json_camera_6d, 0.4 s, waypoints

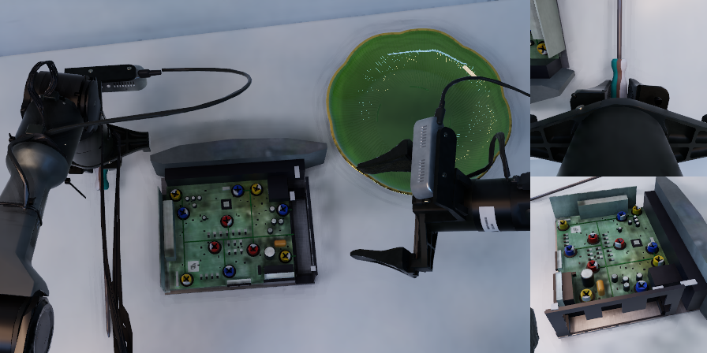R 118 38 869, -86 6 50, 11 -94 31, 99. L -214 -20 966, -3 26 96, -100 7 -5, 19. Camera 960, 0 -32 -95
{"right": {"position": [0.118, 0.038, 0.869], "rotation": [-0.490, -0.328, -0.808, 0.114, -0.943, 0.314], "gripper": 0.099}, "left": {"position": [-0.214, -0.020, 0.966], "rotation": [0.079, 0.963, -0.259, -0.996, 0.068, -0.052], "gripper": 0.019}}

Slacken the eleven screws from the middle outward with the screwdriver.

{"right": {"position": [0.119, 0.038, 0.868], "rotation": [-0.501, -0.329, -0.801, 0.107, -0.941, 0.320], "gripper": 0.100}, "left": {"position": [-0.212, -0.027, 1.002], "rotation": [0.085, 0.972, -0.218, -0.996, 0.080, -0.032], "gripper": 0.000}}
